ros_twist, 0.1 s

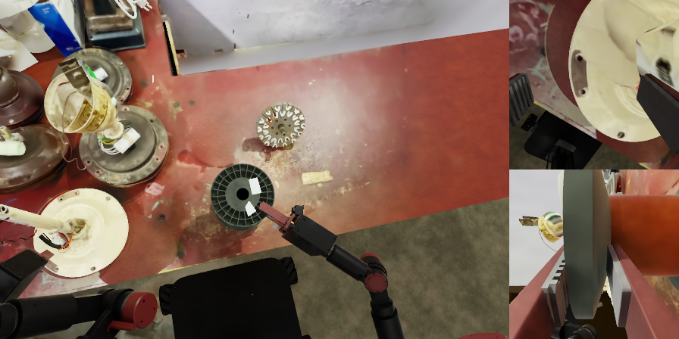R 367 -110 142, 71 71 -1, 0 -1 -100, 20. L 342 401 114, 35 0 -94, 61 -76 23, 70. Camera 267 2 852, 27 -15 -95, -21 -97 9

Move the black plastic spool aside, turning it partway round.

right_twist: {linear: {x: -0.016, y: -0.024, z: -0.008}, angular: {x: -0.01, y: 0.05, z: -0.72}}
right_gripper: {position: 0.000}
left_twist: {linear: {x: 0.000, y: 0.000, z: 0.000}, angular: {x: 0.00, y: 0.00, z: 0.00}}
left_gripper: {position: 0.070}
